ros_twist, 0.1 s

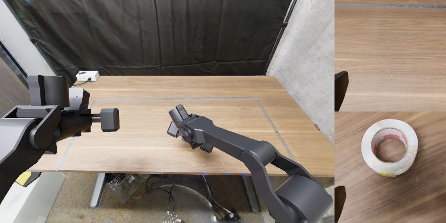R 419 -76 77, 51 -14 -85, -43 -90 -10, 86. L 350 246 290, 76 -1 -65, 0 -100 2, 85. Camera 37 16 641, 69 2 -72, 1 -100 -2

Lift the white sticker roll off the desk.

right_twist: {linear: {x: 0.006, y: 0.000, z: -0.002}, angular: {x: 0.00, y: 0.00, z: 0.00}}
right_gripper: {position: 0.086}
left_twist: {linear: {x: 0.000, y: 0.000, z: 0.000}, angular: {x: 0.00, y: 0.00, z: 0.00}}
left_gripper: {position: 0.085}
